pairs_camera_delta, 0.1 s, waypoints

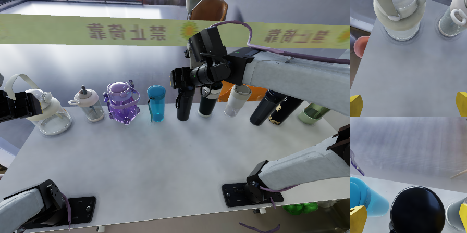R 49 -139 540, -30 -14 95, 95 -16 27, 94. L -424 2 373, -26 23 94, 90 -30 32, 93. Camera 542, 5 -65 -76

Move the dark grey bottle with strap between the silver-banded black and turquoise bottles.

R: position x=+15 y=-17 z=-93 rotation rx=-2.8 ry=+1.4 rz=-1.8 grip=+1 | L: position x=+0 y=+0 z=+1 rotation rx=-0.3 ry=+0.0 rz=-0.1 grip=+1
